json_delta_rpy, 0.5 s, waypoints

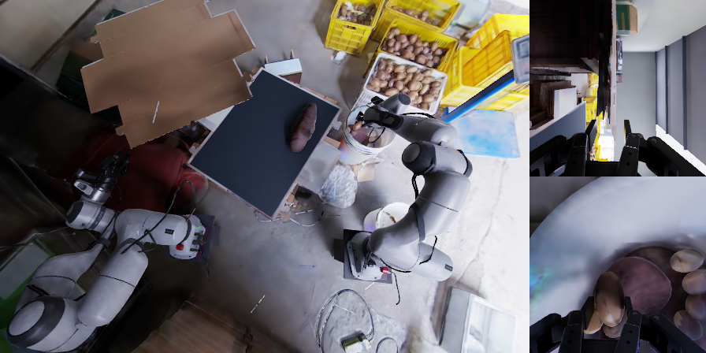R 750 -488 285, 17 19 -97, -36 -90 -24, 44. L 299 724 623, 94 -35 3, -3 0 100, 40. Camera 24 10 1466, 26 6 -96, 10 -99 -4

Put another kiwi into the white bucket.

{"right": {"position": {"x": 0.8, "y": -0.7, "z": 0.9}, "rotation": {"roll": -0.1, "pitch": 0.1, "yaw": -0.3}, "grip": 0.49}, "left": {"position": {"x": 0.0, "y": -0.1, "z": 0.0}, "rotation": {"roll": 0.1, "pitch": 0.0, "yaw": 0.0}}}
